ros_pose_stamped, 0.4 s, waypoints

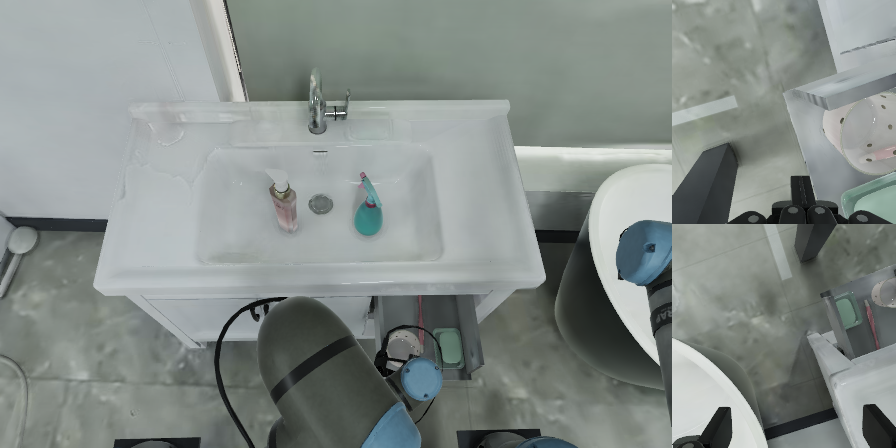R 291 -547 237, -1 0 -100, 35 94 0, 87. L 201 -189 -209, 13 -4 -99, 94 -31 14, 0. Camera 36 0 972, 46 -2 -89, -2 -100 1
right_pose: {position: {x: 0.2912, y: -0.5474, z: 0.2368}, orientation: {x: -0.176, y: -0.984, z: -0.001, w: 0.006}}
right_gripper: {position: 0.0869}
left_pose: {position: {x: 0.2011, y: -0.1890, z: -0.2093}, orientation: {x: 0.807, y: 0.586, z: 0.042, w: 0.055}}
left_gripper: {position: 0.0003}

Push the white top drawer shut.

right_pose: {position: {x: 0.2913, y: -0.5473, z: 0.2369}, orientation: {x: -0.176, y: -0.984, z: -0.001, w: 0.006}}
right_gripper: {position: 0.0876}
left_pose: {position: {x: 0.2022, y: -0.2230, z: -0.3037}, orientation: {x: 0.815, y: 0.555, z: 0.098, w: 0.137}}
left_gripper: {position: 0.0004}
